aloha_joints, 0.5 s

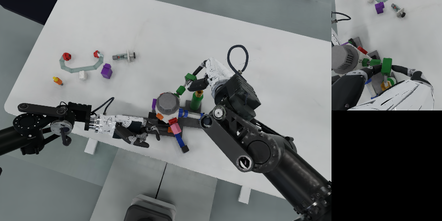R joints 93 -10 -13 66 -19 -10 -37, 500 17 187, -2 61 -80, 97 -17 -15, 16, tips -1 108 196, -2 158 203, -11 117 143, -31 122 144, -48 129 144. L joints -32 32 -24 -75 15 -35 5, 308 57 135, -17 -92 36, 67 -38 -64, 40, tips 26 97 198, 28 166 208, 31 119 145, 50 121 142, 66 128 140. Camera 241 -21 760, 25 12 -96, 36 -93 -2
[-0.559, 0.564, -0.426, -1.303, 0.269, -0.611, 0.084, 0.42, 0.026, 0.097, 0.198, 0.028, 0.166, 0.208, 0.031, 0.119, 0.145, 0.050, 0.121, 0.142, 0.066, 0.128, 0.140, 1.621, -0.169, -0.220, 1.157, -0.328, -0.179, -0.651, 0.17, -0.001, 0.108, 0.196, -0.002, 0.158, 0.203, -0.011, 0.117, 0.143, -0.031, 0.122, 0.144, -0.048, 0.129, 0.144]

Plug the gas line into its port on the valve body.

[-0.559, 0.564, -0.426, -1.303, 0.269, -0.611, 0.084, 0.46, 0.026, 0.097, 0.198, 0.028, 0.166, 0.208, 0.031, 0.119, 0.145, 0.049, 0.121, 0.142, 0.066, 0.128, 0.140, 1.688, -0.160, -0.322, 1.200, -0.228, -0.224, -0.602, 0.00, -0.001, 0.108, 0.196, -0.002, 0.158, 0.203, -0.011, 0.117, 0.143, -0.031, 0.122, 0.144, -0.048, 0.129, 0.144]
